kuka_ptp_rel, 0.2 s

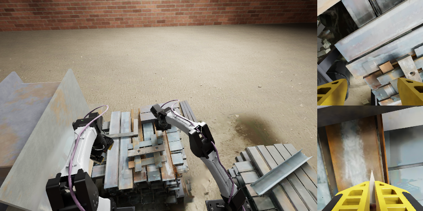R joints 34 146 128 -57 11 33, 478 1 32, 33 -1 -94, -2 -100 0, 5. L joints 7 84 75 -81 0 -60, 242 311 173, 0 -1 -100, 92 -39 0, 59. Camera -110 63 858, 70 -4 -71, -7 -100 -1

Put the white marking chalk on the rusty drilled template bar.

R: PTP_REL {A1 0.11, A2 0.03, A3 4.81, A4 -4.61, A5 -0.11, A6 -0.42}
R: GRIP(0.0)
L: GRIP(59.0)
